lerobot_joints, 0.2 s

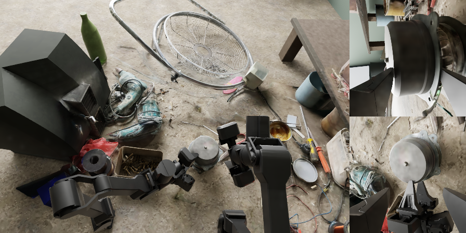R joints 2 59 75 -81 -15 69, 201 -178 254, 41 27 -87, -79 -38 -48, 59. L joints -59 86 23 44 -11 86, 228 -91 116, 64 -71 -30, -21 22 -95, 48. Camera -85 -18 898, 54 2 -84, 7 -100 3
{"right_j1.pos": 2.5, "right_j2.pos": 58.8, "right_j3.pos": 74.8, "right_j4.pos": -80.5, "right_j5.pos": -14.6, "right_j6.pos": 68.7, "right_grip.pos": 69, "left_j1.pos": -59.4, "left_j2.pos": 85.7, "left_j3.pos": 23.3, "left_j4.pos": 44.4, "left_j5.pos": -11.2, "left_j6.pos": 86.0, "left_grip.pos": 55}

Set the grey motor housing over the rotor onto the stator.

{"right_j1.pos": 2.5, "right_j2.pos": 58.8, "right_j3.pos": 74.8, "right_j4.pos": -80.5, "right_j5.pos": -14.6, "right_j6.pos": 68.7, "right_grip.pos": 70, "left_j1.pos": -59.4, "left_j2.pos": 87.0, "left_j3.pos": 22.6, "left_j4.pos": 46.2, "left_j5.pos": -11.2, "left_j6.pos": 86.1, "left_grip.pos": 5}
